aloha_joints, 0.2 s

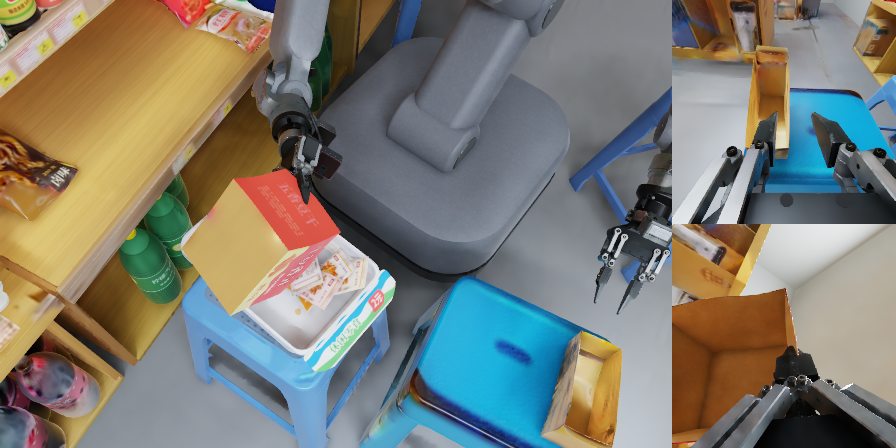R joints -61 78 -2 64 -113 -14 53, 449 69 243, 63 72 30, -62 24 75, 2. L joints 116 -60 -43 -90 -41 -25 6, 225 507 124, 89 17 -43, 20 -98 2, 36. Camera 762 372 960, -38 -30 -88, -64 77 2
[2.030, -1.049, -0.756, -1.566, -0.707, -0.443, 0.101, 0.41, -1.058, 1.355, -0.042, 1.118, -1.970, -0.243, 0.921, 0.02]

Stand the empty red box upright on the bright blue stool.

[2.051, -1.063, -0.761, -1.619, -0.695, -0.456, 0.089, 0.40, -1.048, 1.329, -0.120, 1.248, -1.864, -0.132, 0.736, 0.00]
